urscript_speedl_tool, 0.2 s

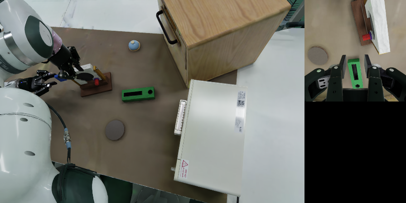R -413 577 353, 0 100 -3, 10 3 99, 35. L -607 666 388, 99 0 16, 16 -1 -99, 42. Camera 810, -17 93 34, 98 18 0

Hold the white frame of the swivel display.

speedl(in_tool([0.000, 0.000, 0.000, 0.00, 0.00, 0.00]), a=5) # right
rq_move(151) # right
speedl(in_tool([0.002, 0.003, 0.057, 0.00, 0.00, 0.00]), a=5) # left
rq_move(134) # left
